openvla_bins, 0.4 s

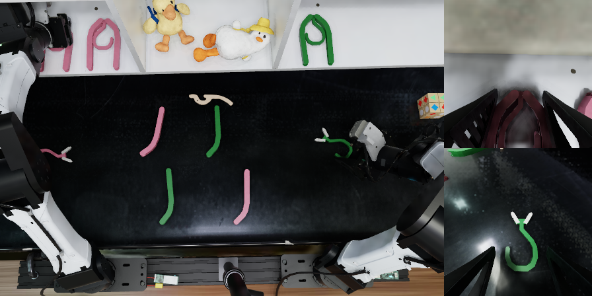R 300 1 893, -59 -22 78, 57 -80 20, 67. L -390 -294 872, -2 -56 83, 100 -2 1, 60. Camera 891, 1 -24 -97

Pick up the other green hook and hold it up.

129 128 132 128 128 128 188 128 128 128 128 128 128 160
